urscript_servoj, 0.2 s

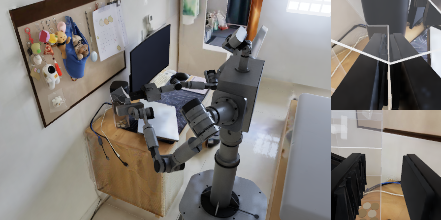R joints 126 -86 -104 -78 32 16 -6, 555 -31 215, 77 64 -6, 64 -77 0, 30. L joints 50 99 -71 -86 -19 47 -1, 554 41 194, 59 -70 -39, -76 -65 0, 3. Camera -168 1226 1098, 31 -77 -56, -93 -37 0
servoj([2.2050, -1.5050, -1.8205, -1.3636, 0.5623, 0.2860, -0.0963]) # right
rq_move(148) # right
servoj([0.8787, 1.7333, -1.2423, -1.4948, -0.3280, 0.8142, -0.0165]) # left
rq_move(245) # left

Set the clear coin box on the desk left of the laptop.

servoj([2.2375, -1.5080, -1.8402, -1.3148, 0.5700, 0.2588, -0.0942]) # right
rq_move(154) # right
rq_move(255) # left
